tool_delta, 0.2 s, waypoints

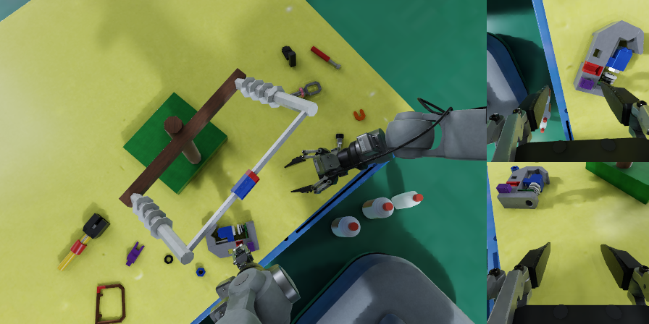R 120 914 134, -77 61 -20, -25 1 97, 65. L 20 875 -69, 1 99 14, -58 -11 81, 64. Camera 957, 0 98 19, 100 0 0

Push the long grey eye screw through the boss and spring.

R495529484498504500499 L497501508502501506500
